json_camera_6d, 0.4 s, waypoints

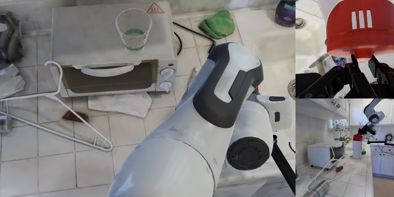R 237 -37 919, 20 -37 91, -78 -62 -8, 26. Camera 1076, 0 -46 -89
{"arm": {"position": [0.237, -0.037, 0.919], "rotation": [-0.595, 0.687, 0.417, -0.777, -0.624, -0.082], "gripper": 0.026}}

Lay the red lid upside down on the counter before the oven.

{"arm": {"position": [0.210, -0.065, 0.884], "rotation": [-0.403, 0.833, 0.378, -0.902, -0.431, -0.011], "gripper": 0.004}}
